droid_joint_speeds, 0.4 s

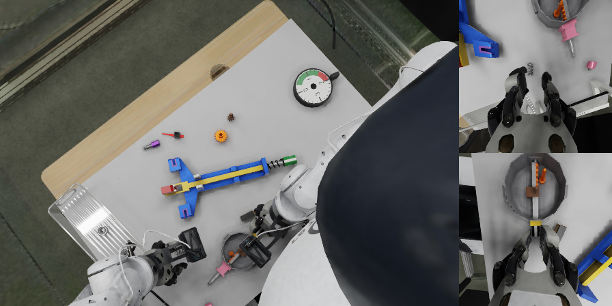R joints -44 -61 -19 -95 -61 -2 36, 144 21 18, -3 46 -89, 99 11 3, 16. L joints 31 -35 20 -94 77 -29 -7, 219 216 50, -11 -39 -91, -96 28 0, 28. Camera 189 84 1082, 14 -12 -98, -63 -78 0

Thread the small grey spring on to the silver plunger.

[0.00, 0.00, 0.00, 0.00, 0.00, 0.00, 0.00, 0.99, -0.03, -0.06, -0.05, 0.06, 0.03, -0.14, -0.06, 0.76]
